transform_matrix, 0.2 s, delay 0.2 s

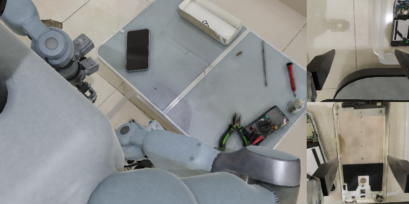R 176 -67 47, 8 -1 -100, -15 -99 -1, 71. L 177 181 222, 5 0 -100, -3 -100 0, 83. Camera 33 -239 1126, 28 24 -93, 66 -75 0
right matrix: 0.985 -0.154 0.084 0.176 -0.154 -0.988 -0.006 -0.067 0.084 -0.007 -0.996 0.047; gripper: 0.071
left matrix: 0.998 -0.032 0.052 0.177 -0.032 -0.999 0.000 0.181 0.052 -0.002 -0.999 0.222; gripper: 0.083

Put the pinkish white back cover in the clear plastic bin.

right matrix: 0.985 -0.153 0.084 0.176 -0.153 -0.988 -0.008 -0.067 0.085 -0.005 -0.996 0.018; gripper: 0.061
left matrix: 0.998 -0.031 0.052 0.177 -0.031 -1.000 0.000 0.181 0.052 -0.001 -0.999 0.222; gripper: 0.085
